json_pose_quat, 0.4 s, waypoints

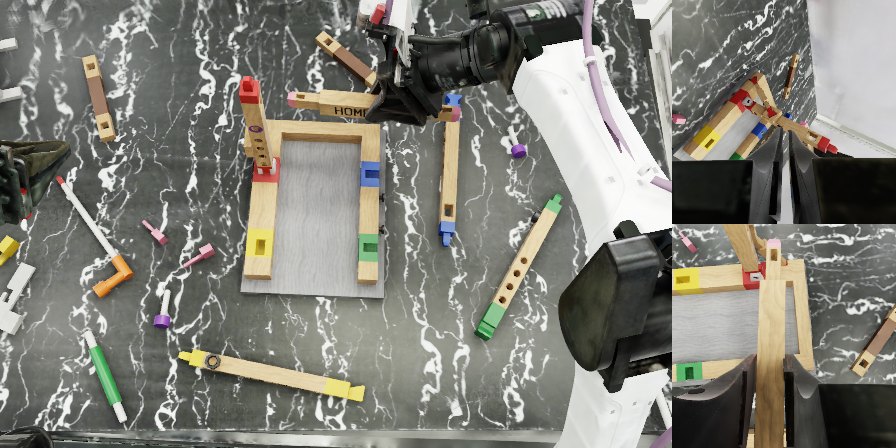R 443 -66 185, 7 83 -56, 100 -9 -2, 20. L 329 269 256, 81 -10 -57, 56 -13 82, 0. Camera 61 -27 803, 34 0 -94, 4 -100 2
{"right": {"position": [0.443, -0.066, 0.185], "rotation": [0.322, -0.654, -0.592, -0.343], "gripper": 0.020}, "left": {"position": [0.329, 0.269, 0.256], "rotation": [0.336, 0.681, 0.568, 0.316], "gripper": 0.000}}

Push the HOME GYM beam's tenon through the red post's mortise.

{"right": {"position": [0.423, -0.050, 0.221], "rotation": [0.343, -0.628, -0.601, -0.356], "gripper": 0.008}, "left": {"rotation": [0.335, 0.681, 0.568, 0.318]}}
